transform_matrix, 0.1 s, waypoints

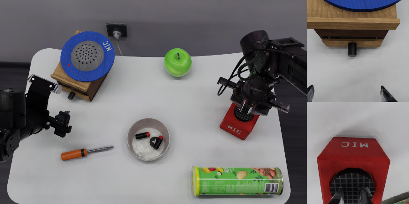R 360 -248 96, -1 -2 -100, -46 -89 2, 18. L 370 239 71, 64 -27 -72, -40 -92 0, 69. Camera 7 0 865, 43 -2 -90, 0 -100 2
right matrix: 0.885 -0.465 -0.007 0.360 -0.465 -0.885 -0.023 -0.248 0.005 0.024 -1.000 0.096; gripper: 0.018
left matrix: 0.658 -0.399 0.639 0.370 -0.290 -0.917 -0.274 0.239 0.695 -0.005 -0.719 0.071; gripper: 0.069

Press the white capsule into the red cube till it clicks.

right matrix: 0.888 -0.459 -0.005 0.359 -0.459 -0.888 -0.028 -0.248 0.009 0.027 -1.000 0.079
left matrix: 0.656 -0.400 0.640 0.370 -0.290 -0.916 -0.275 0.239 0.697 -0.005 -0.717 0.071; gripper: 0.070
